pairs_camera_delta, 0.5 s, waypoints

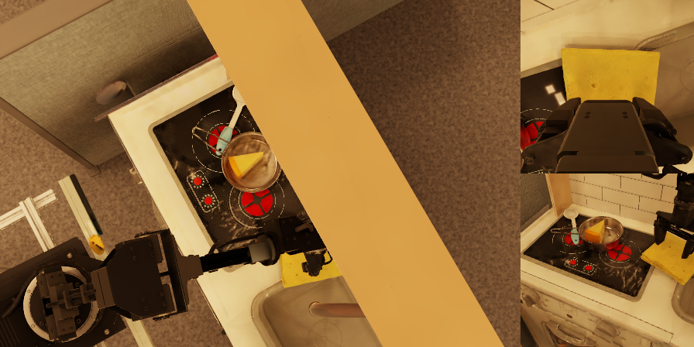R 72 114 1257, -3 16 99, 19 97 -15, 56. Camera 1296, 0 -14 -99

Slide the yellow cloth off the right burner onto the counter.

position x=+4 y=+3 z=+8 rotation rx=+0.4 ry=+0.7 rz=-0.8
